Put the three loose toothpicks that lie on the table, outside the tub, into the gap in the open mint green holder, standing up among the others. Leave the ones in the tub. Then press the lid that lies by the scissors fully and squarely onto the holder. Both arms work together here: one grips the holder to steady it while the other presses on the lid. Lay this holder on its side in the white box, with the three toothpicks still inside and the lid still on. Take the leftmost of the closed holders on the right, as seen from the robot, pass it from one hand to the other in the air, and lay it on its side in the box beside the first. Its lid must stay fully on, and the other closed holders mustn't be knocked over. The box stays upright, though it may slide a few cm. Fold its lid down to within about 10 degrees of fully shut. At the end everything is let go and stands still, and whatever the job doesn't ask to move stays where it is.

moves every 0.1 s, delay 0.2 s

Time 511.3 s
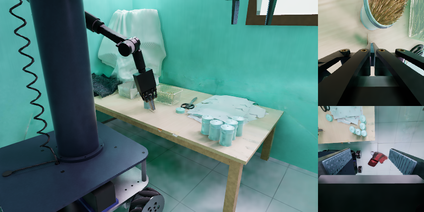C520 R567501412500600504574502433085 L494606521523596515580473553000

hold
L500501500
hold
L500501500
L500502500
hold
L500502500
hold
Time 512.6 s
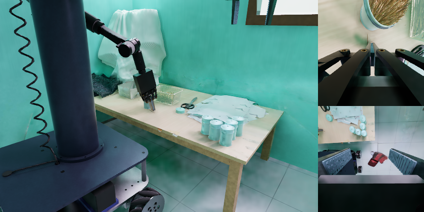C520 R567501412500600504574502433085 L494607521523596515580473553000

hold
hold
L500501500
L500502500
L500502500
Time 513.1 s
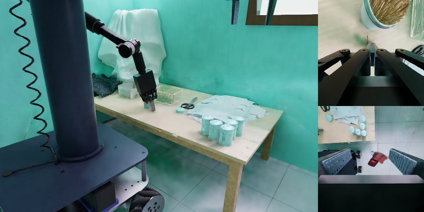C520 R567501412500600504574502433085 L494607521523596515580473553000

hold
L500502500
L500502500
L500501500
L500500500
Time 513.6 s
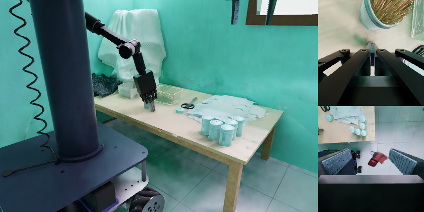C520 R567501412500600504574502433085 L494608521523596515580473553000

hold
hold
L499500500
L499499500
hold
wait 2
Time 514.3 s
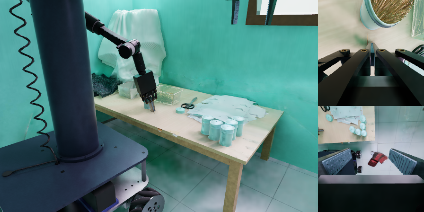C520 R567501412500600504574502433085 L494608521523596515581473553000

hold
hold
L500501500
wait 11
L500501500
hold
hold
hold
hold
L499500499500502500500
L498499498500503501500
L494500497499507502500
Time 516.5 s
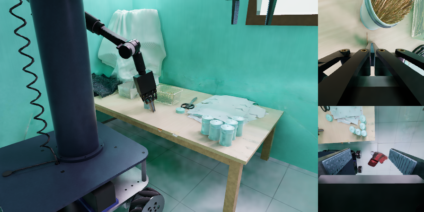C520 R567501412500600504574502433085 L494608521523596515581473552000

L492500494498512503500
L489501496498514504500
L488500496498515505500
L488500496498508505500
L488500496498502505500
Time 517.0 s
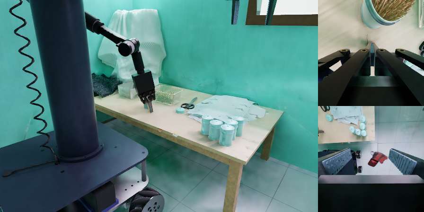C520 R567501412500600504574502433085 L490608518519598508592479534000

L488500496499501505500
L488500495499500505500
L488500495498500505500
L488500496498500505500
L491500497499500503500
